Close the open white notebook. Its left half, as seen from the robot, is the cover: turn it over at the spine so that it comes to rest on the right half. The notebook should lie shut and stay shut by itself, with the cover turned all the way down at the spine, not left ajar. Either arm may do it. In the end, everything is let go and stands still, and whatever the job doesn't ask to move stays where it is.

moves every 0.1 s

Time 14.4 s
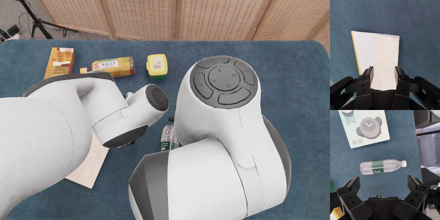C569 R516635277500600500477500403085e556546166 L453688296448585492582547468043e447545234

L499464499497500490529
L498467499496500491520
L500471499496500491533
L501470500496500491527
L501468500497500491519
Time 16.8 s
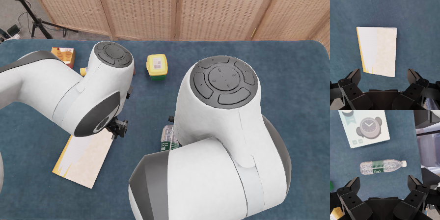C569 R516635277500600500477500403085e556546166 L454665296469594484591524465085e432541214

hold
hold
hold
hold
hold
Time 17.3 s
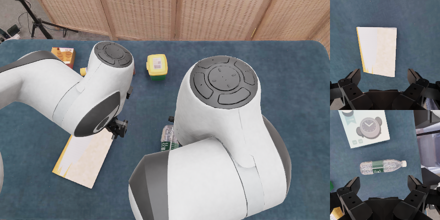C569 R516635277500600500477500403085e556546166 L454665296469594484591524465085e432541214

done
